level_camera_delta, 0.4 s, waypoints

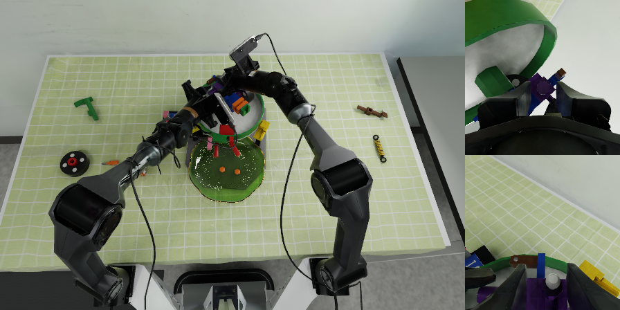R -6 642 540, -60 55 58, 69 -1 72, 30. L -42 671 497, 36 41 84, -53 -65 55, 29. Camera 868, 3 91 41, 100 -3 0

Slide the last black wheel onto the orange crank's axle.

R500500500500500500501 L479488474499497499501
